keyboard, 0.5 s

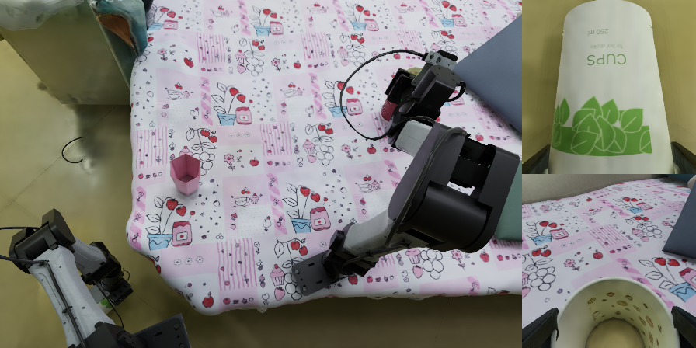R 422 526 504, 41 29 87, 91 -2 -42, 70. L -408 1118 46, -23 92 -31, -79 2 62, 71. Camera 1161, 8 91 41, 100 -8 0

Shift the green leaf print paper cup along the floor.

R> x1 L> x1
